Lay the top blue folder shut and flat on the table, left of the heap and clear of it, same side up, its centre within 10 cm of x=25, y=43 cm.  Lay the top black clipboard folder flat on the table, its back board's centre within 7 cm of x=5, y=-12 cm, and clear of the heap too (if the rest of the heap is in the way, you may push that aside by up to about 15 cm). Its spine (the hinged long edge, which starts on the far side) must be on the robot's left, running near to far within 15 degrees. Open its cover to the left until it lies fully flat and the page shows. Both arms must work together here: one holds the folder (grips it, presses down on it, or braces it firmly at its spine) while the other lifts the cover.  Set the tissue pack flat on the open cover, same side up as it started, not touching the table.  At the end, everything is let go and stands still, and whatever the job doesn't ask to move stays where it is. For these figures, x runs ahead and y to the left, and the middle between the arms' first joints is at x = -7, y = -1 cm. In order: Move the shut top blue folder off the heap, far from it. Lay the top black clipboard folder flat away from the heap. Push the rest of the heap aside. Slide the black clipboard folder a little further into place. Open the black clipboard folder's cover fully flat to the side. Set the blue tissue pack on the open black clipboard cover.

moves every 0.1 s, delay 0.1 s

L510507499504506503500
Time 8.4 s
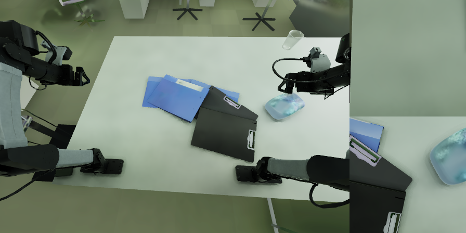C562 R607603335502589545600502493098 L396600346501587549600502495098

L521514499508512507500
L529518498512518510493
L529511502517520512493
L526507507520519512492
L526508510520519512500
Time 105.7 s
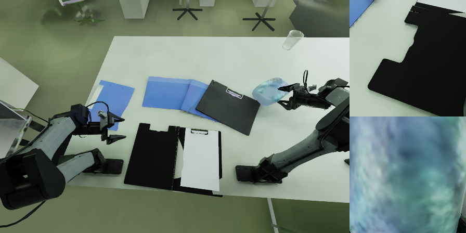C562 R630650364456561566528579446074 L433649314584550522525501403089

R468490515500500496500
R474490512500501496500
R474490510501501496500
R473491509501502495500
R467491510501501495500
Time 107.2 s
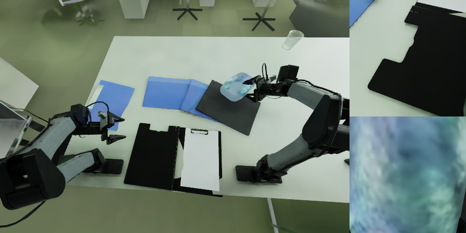C562 R584649372445563555538577449074 L433649314584550522525501403089

R474489503504503496500
R468488503505502496500
R475488502505502496500
R476488501505503496500
R476489500505504496500
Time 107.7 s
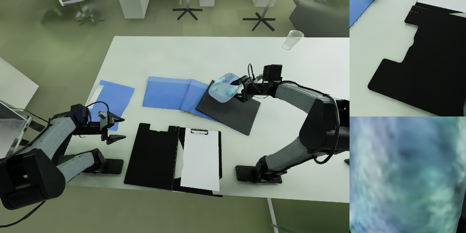C562 R570648371443564551541576450074 L433649314584550522525501403089

R469489498505503497500
R475488499506503497500
R477488499506503497500
R478488498507504497500
R470487495507503497500
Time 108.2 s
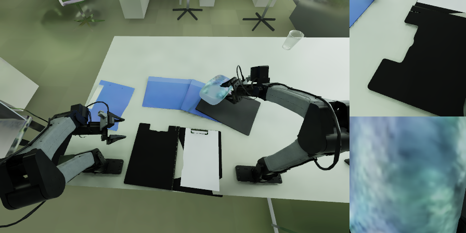C562 R556649368442565548544575451074 L433649314584550522525501403089

R476487496507503498500
R477486497507504499500
R477487497507505499500
R471487494507504498500
R476486496507503499500
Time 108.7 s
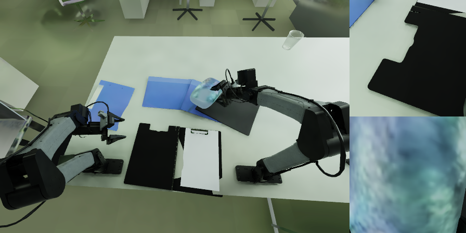C562 R541650362440566544548575453074 L433649314584550522525501403089

R478485495507504499500
R479485494508505499500
R473486490508504499500
R478485493508504500500
R480485494508504501500
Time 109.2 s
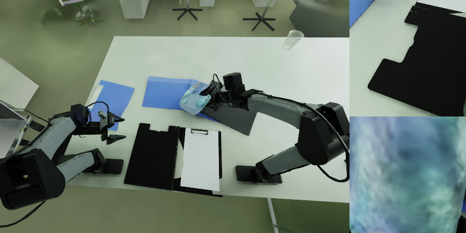C562 R527650354437567540551574456074 L433649314584550522525501403089

R480485493508505501500
R475485487508504501500
R479484490508504501500
R481484490508505502500
R482484490508506502500
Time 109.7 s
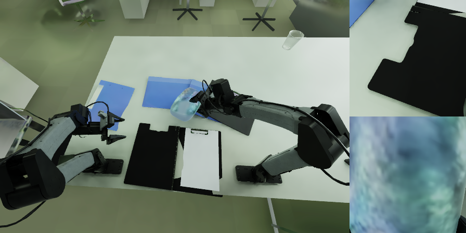C562 R516650346436567537554574459074 L433649314584550522525501403089

R477485485508505502500
R482484489508505502500
R482483490508505503500
R483484489508506503500
R478485484508505503500
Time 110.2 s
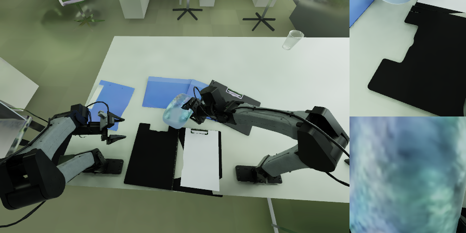C562 R506651336435568534556573462074 L433649314584550522525501403089

R482485488507505503500
R484486488507505503500
R484487488507506503500
R480489482508505503500
R484488488507505504500
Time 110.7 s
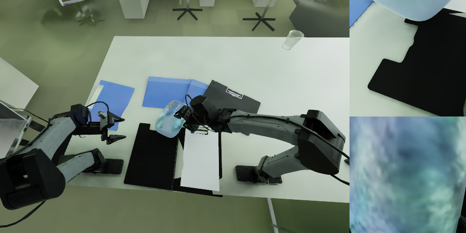C562 R496651323434568531559573466074 L433649314584550522525501403089

R486491488507506504500
R488494487506507504500
R485497480506506503500
R488497485506505503500
R489498486506506503500
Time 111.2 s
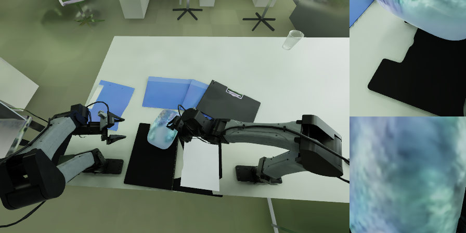C562 R488651310431567527560574470074 L433649314584550522525501403089

R490501486506507503500
R487503479505506502500
R489502483505506503500
R489501485505507503500
R488499486506507504500
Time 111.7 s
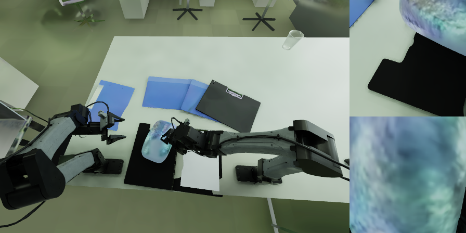C562 R483654297430568524562574473074 L433649314584550522525501403089

R485500480505506504500
R488497486505506504500
R488502490505507505500
R485505492506508506500
R487503498506508507500
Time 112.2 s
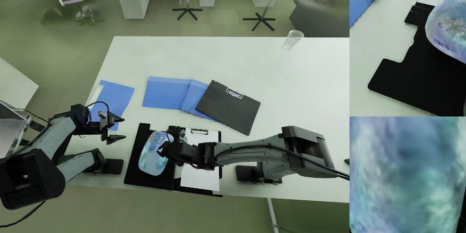C562 R479659285431569522564572475074 L433649314584550522525501403089

R491510504505508506500
R495514513505509507500
R498518516506510506500
R501520515505509505500
R504515514504508502514
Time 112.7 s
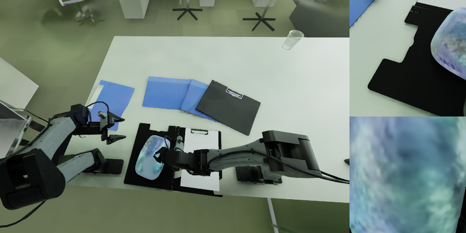C562 R474665283427564524560577476074 L433649314584550522525501403089

R507512512503507500506
R508509512503507498509
R509510512503507496500
R508507513503507496513
R508508513503507495509
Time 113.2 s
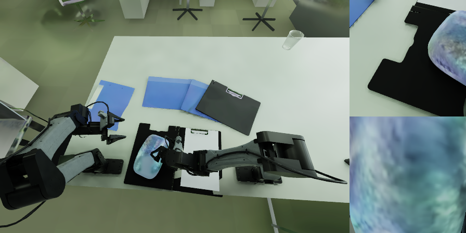C562 R473664283424561524556579476090 L433649314584550522525501403089

R519506508503507495505
R531505504503507494500
R541495500503507494500
R547485497503507494500
R546468497503507496500
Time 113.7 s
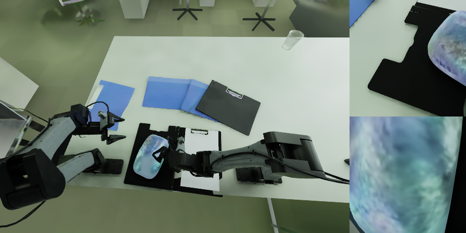C562 R479662280426564523559577476095 L433649314584550522525501403089

R544455498504508498500
R545450500504508498500
R547454500504508496500
R538476505504509494500
R525492510504509494500
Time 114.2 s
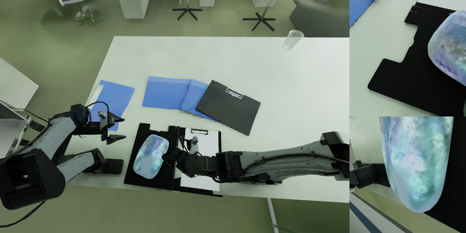C562 R492642274424562522557579476095 L433649314584550522525501403089

R515501513504509495500
R511502514505508497500
R507498513505508499500
R506496513505508500500
R505495512504507501500
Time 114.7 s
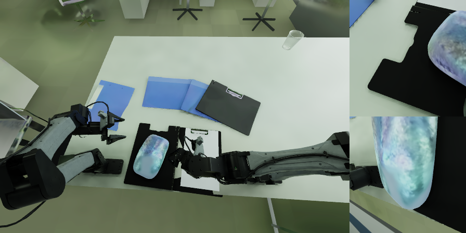C562 R494643275428565524560576476095 L433649314584550522525501403089

R503495509503505501500
R502495506503504502500
R501496504502502501500
R500497502
hold
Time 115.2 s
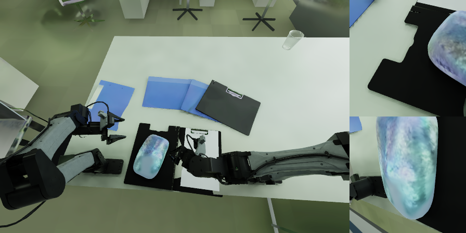C562 R495642278429564531559577475095 L433649314584550522525501403089

hold
hold
hold
hold
hold
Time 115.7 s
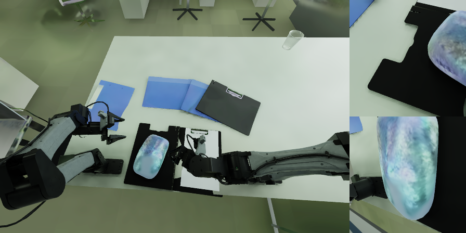C562 R495642278429564531559577475095 L433649314584550522525501403089

hold
hold
hold
hold
hold
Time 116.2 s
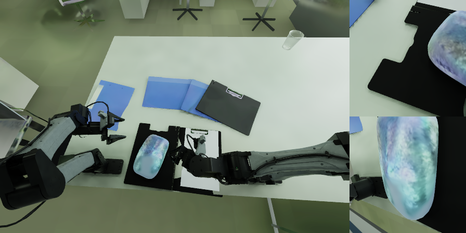C562 R495642278429564531559577475095 L433649314584550522525501403089

hold
hold
hold
hold
hold
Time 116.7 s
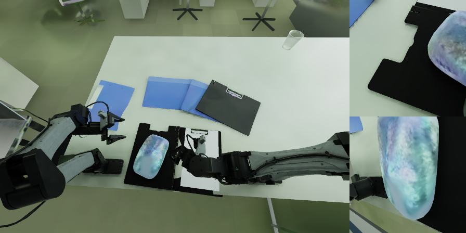C562 R495642278429564531559577475095 L433649314584550522525501403089

done
